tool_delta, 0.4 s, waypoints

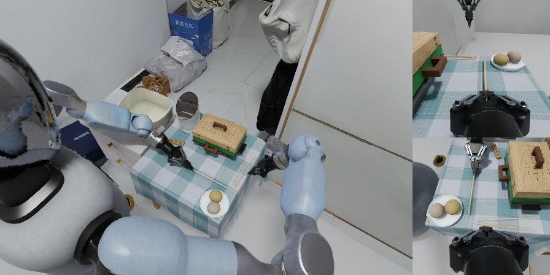R 169 888 525, -45 87 23, 45 0 89, 1. L -66 983 603, 74 49 -45, -52 0 -85, 3. Camera 1001, 0 78 62, 100 0 0

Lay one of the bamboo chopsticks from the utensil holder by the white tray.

R500500500500500500501 L494501502500500500497
